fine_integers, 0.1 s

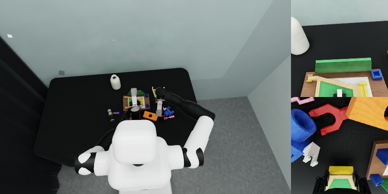R 519 -165 45, 34 -2 -94, 9 100 0, 52. L 528 28 43, 77 2 -64, 3 -100 1, 10. Camera -132 -21 1238, 50 -3 -87, -6 -100 0
51871,-16496,4512,1207,27904,-147,5181,52828,2817,4288,-28367,-498,-13333,1000

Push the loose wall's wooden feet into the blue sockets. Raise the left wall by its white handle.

51970,-16695,5529,1231,27867,-172,1076,52829,2812,4273,-28354,-462,-13334,0
